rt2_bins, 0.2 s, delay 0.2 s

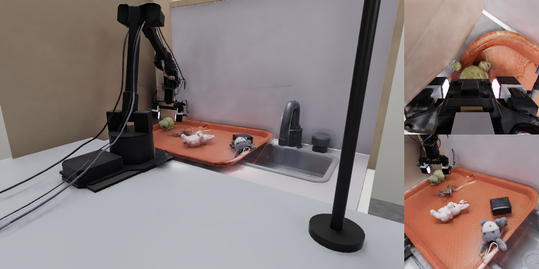R 291 173 43, -6 10 -99, 57 -81 -12, 57. Camera -368 -502 257, 75 59 -29, 62 -79 -1

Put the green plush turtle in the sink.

0 128 128 127 128 128 128 30
